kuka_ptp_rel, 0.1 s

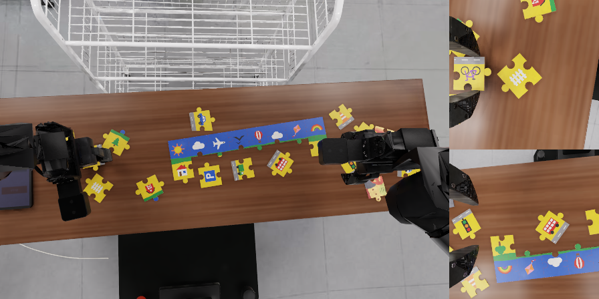R joints -14 -76 34 -121 13 40 79, 353 -391 139, -1 1 -100, 100 -4 -1, 61. L joints 108 128 79 -98 -30 -28 -64, 392 209 66, 0 1 -100, -16 99 1, 52. Camera 301 -30 929, 12 -10 -99, -7 -99 9

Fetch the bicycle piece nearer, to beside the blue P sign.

R: GRIP(59.8)
L: PTP_REL {A1 -1.05, A2 1.95, A3 -0.50, A4 -0.88, A5 -2.11, A6 -4.92, A7 0.42}
L: GRIP(41.2)
